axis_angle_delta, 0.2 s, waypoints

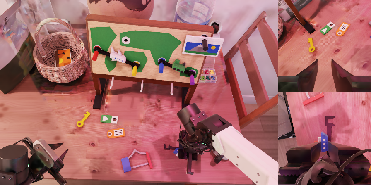R 239 -162 86, 7 13 -99, 99 -14 5, 13. L 228 215 134, 67 -41 -61, -67 -68 -28, 23. Camera 0 4 849, 52 -3 -85, -1 -100 3

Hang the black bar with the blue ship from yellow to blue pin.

right position: 2.0 1.0 4.0; rotation: -0.37 -0.36 0.86 19.6; gripper: 0.0
left position: 0.0 0.1 0.0; rotation: 0.72 -0.35 0.60 0.1; gripper: 2.4
